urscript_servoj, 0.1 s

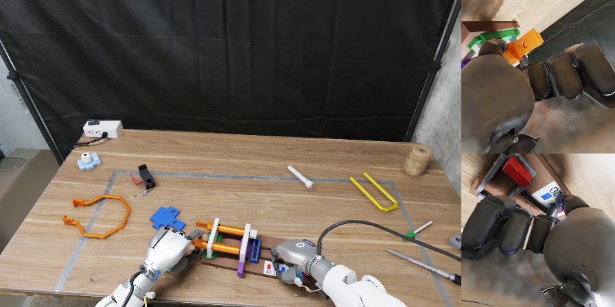R joints -57 -65 -49 -136 -39 -35 10, 378 -69 19, 9 9 -99, -99 -10 -9, 0, tips -63 -159 224, -63 -162 224, -31 -138 134, -12 -143 127, 7 -146 125. L joints 82 32 7 -100 79 -15 42, 430 152 55, 64 -32 -70, 70 -13 70, 25, tips -51 154 219, -52 190 220, -18 147 127, 0 152 117, 17 159 112. Camera -65 50 836, 75 2 -66, 4 -100 1
servoj([-1.0000, -1.1270, -0.8547, -2.3784, -0.6721, -0.6106, 0.1740]) # right
rq_move(255) # right
set_thumb([-0.063, -0.159, 0.224]) # right
set_index([-0.063, -0.162, 0.224]) # right
set_middle([-0.031, -0.138, 0.134]) # right
set_ring([-0.012, -0.143, 0.127]) # right
set_little([0.007, -0.146, 0.125]) # right
servoj([1.4359, 0.5606, 0.1248, -1.7427, 1.3790, -0.2623, 0.7309]) # left
rq_move(188) # left
set_thumb([-0.051, 0.154, 0.219]) # left
set_index([-0.052, 0.190, 0.220]) # left
set_middle([-0.018, 0.147, 0.127]) # left
set_ring([0.000, 0.152, 0.117]) # left
set_little([0.017, 0.159, 0.112]) # left

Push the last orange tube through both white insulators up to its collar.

servoj([-1.0045, -1.1276, -0.8624, -2.3739, -0.6698, -0.6128, 0.1867]) # right
set_index([-0.063, -0.163, 0.224]) # right
servoj([1.4386, 0.5647, 0.1214, -1.7469, 1.3746, -0.2656, 0.7262]) # left
rq_move(158) # left
set_thumb([-0.053, 0.150, 0.220]) # left
set_index([-0.053, 0.192, 0.221]) # left
set_ring([0.000, 0.153, 0.117]) # left
